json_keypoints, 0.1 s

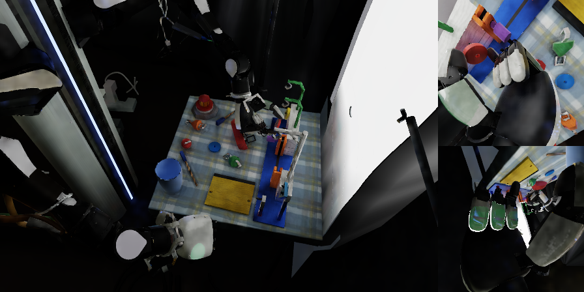R 350 -300 113, -34 83 -45, -92 -18 36, 65, tips 47 123 71, 58 37 85, 27 85 -4, 45 78 -12, 57 81 -32. L 557 103 83, 88 26 -39, -23 -51 -83, 41, tips 36 -106 74, 40 -42 81, 18 -76 6, 34 -76 -8, 48 -75 -21. Camera 505 -573 815, -13 59 -79, 98 21 0
{"right": {"points": [391.2, -399.3, 167.1, 389.2, -292.5, 97.7, 311.3, -308.0, 128.4], "thumb": [47.2, 122.9, 70.8], "index": [58.4, 37.0, 84.9], "middle": [27.1, 85.0, -4.5], "ring": [45.0, 78.1, -12.1], "little": [56.8, 80.6, -31.7]}, "left": {"points": [451.2, 71.8, 130.8, 550.1, 87.3, 58.0, 563.9, 118.1, 108.8], "thumb": [36.4, -106.4, 74.0], "index": [40.0, -42.5, 81.2], "middle": [18.4, -76.1, 5.5], "ring": [33.7, -75.6, -7.9], "little": [48.5, -75.3, -21.1]}}

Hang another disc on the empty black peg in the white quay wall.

{"right": {"points": [391.3, -399.1, 167.0, 391.8, -291.8, 96.7, 308.7, -308.4, 129.3], "thumb": [47.3, 122.2, 70.8], "index": [58.4, 37.1, 84.9]}, "left": {"points": [456.9, 71.1, 125.7, 556.9, 90.4, 58.3, 567.4, 114.0, 96.4], "thumb": [36.4, -106.5, 74.0]}}
